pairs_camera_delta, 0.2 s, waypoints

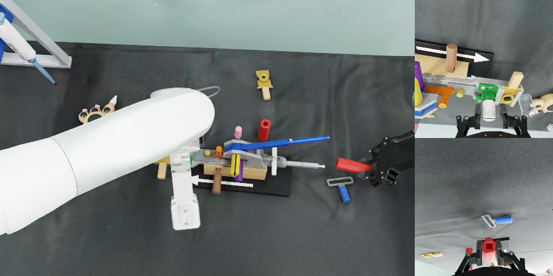R 296 56 959, -50 30 81, -25 85 -47, 20. L -49 12 937, -2 14 99, -100 9 -3, 29. Camera 955, 0 -45 -89

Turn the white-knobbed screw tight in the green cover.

R: position x=-7 y=+3 z=+3 rotation rx=+2.0 ry=-2.0 rz=-5.1 grip=-14 | L: position x=+1 y=+0 z=+1 rotation rx=-1.5 ry=-1.8 rz=-4.6 grip=+1
